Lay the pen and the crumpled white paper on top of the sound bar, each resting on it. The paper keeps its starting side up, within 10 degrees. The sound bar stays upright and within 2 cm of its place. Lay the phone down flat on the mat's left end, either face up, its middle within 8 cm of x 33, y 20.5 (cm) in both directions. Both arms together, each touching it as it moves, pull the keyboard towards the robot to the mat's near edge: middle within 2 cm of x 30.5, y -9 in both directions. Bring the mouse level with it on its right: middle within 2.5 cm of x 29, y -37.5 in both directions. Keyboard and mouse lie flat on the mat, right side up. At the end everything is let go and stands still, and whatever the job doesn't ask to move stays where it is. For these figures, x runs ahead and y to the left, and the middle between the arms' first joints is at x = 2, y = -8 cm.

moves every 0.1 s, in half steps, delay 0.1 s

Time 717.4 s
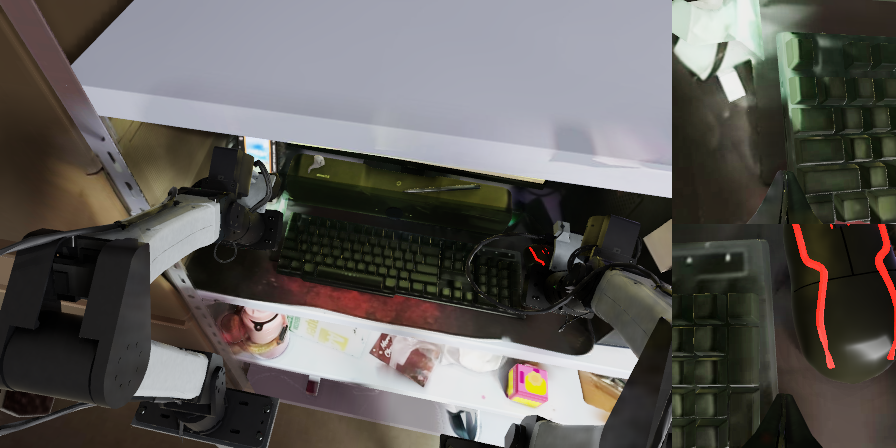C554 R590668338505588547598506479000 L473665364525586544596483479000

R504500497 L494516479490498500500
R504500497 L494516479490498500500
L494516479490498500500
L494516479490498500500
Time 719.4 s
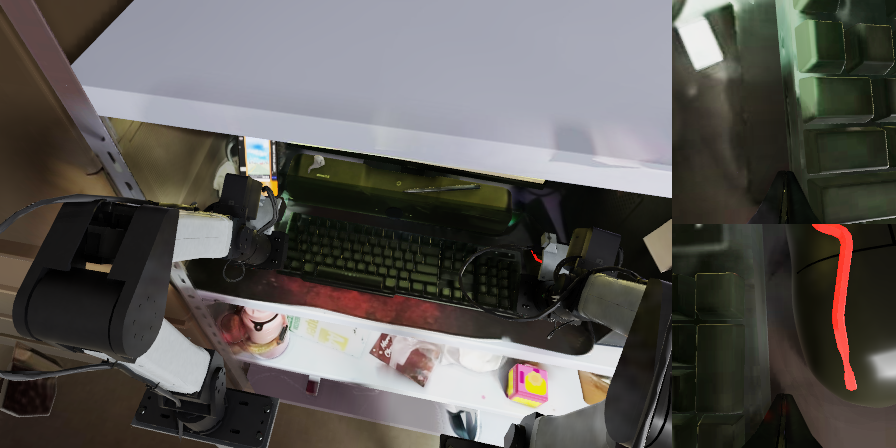C554 R590677338505589545598505480000 L474679361526588541596481479000

R378504462496474548500 L560490434483522469500
R374506455494474548500 L554494425481522469500
R371508449494474550500 L549498422479520470500
R373510451494474550500 L549498422479522470500
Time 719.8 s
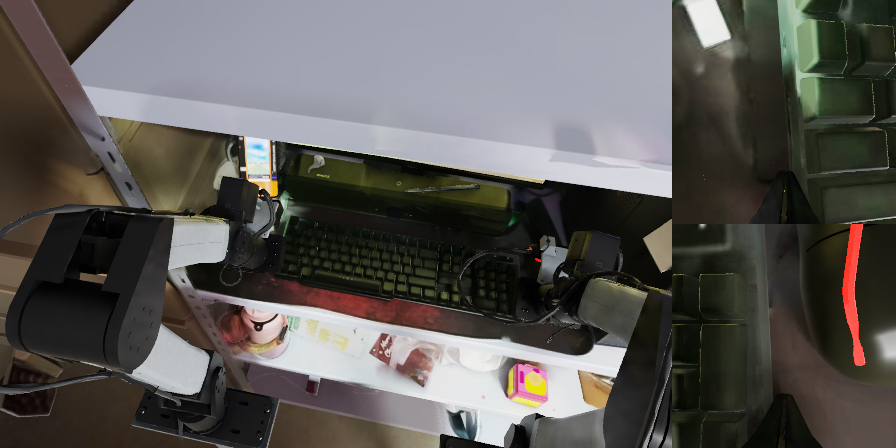C554 R588677336504590544598505481000 L472679358525588540596481481000

R373512449492476551500 L549500420479522470500
R375512450492476551500 L551500422479522470500
R375512450494476548500 L551500422479522470500
R377512450494476548500 L551500422481522469500
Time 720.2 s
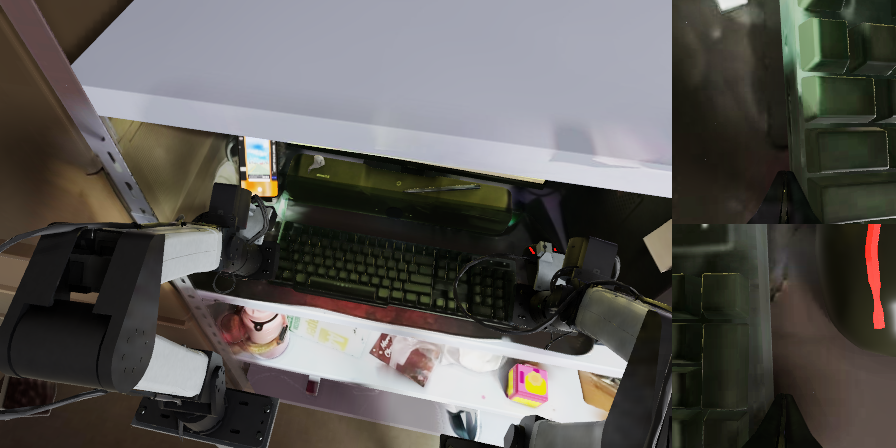C554 R585677333503590544598506482000 L470678355524589539597481482000

R379512449494476548500 L551502422481522469500
R380512451492476549500 L551502422481522467500
R382512451492478549500 L554502424479522468500
R382512451494478548500 L554502424479522468500
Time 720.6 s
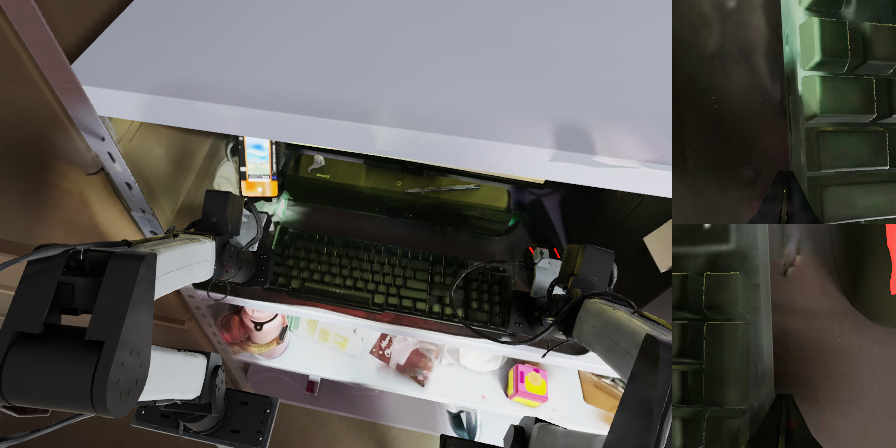C554 R583677330502590544598506483000 L468678351523589540597482483000

R385512450494478548500 L553502422479522466500
R393512459495480544500 L555502431481522467500
R403512467494480542500 L555502442483522469500
R435508483498488529500 L545498462489516476500
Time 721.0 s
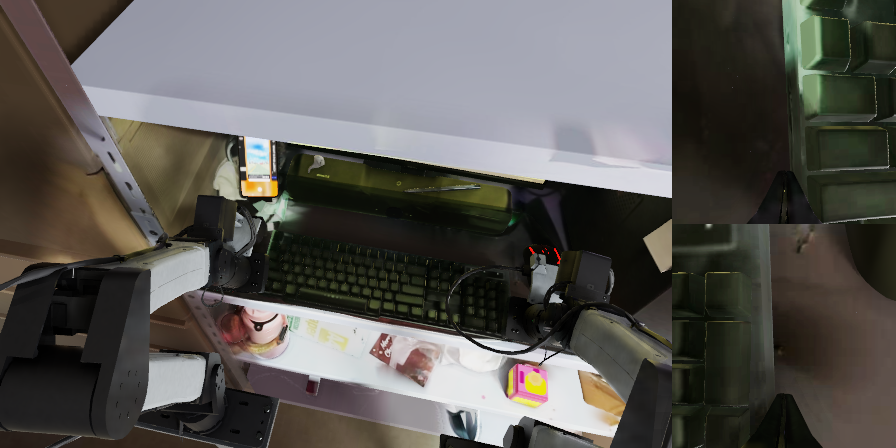C554 R581677328502590545598506483000 L466678349523589539597482483000

R464504495501494516500 L533496481497512484500
R491498498503500505500 L511492494500506492500
R516494501503508495500 L491488506506500499500
R524484499503506495500 L485478507
R528474496503504495500 L481468506
